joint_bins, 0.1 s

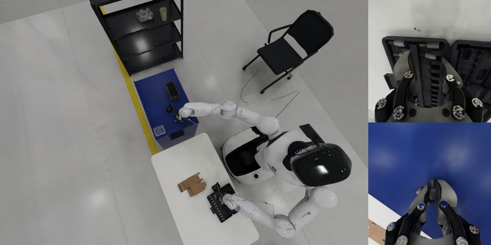R joints -26 -32 54 -37 -8 30 54, 476 -697 163, 34 -21 -92, -86 -47 -21, 11. L joints 12 -70 8 -71 47 -23 -47, 473 58 35, 22 -17 -96, -98 -2 -22, 40. Camera 641 -246 1531, -15 -27 -95, -88 48 0

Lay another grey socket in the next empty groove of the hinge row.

128 128 128 128 128 128 128 6 128 128 128 128 128 128 128 105
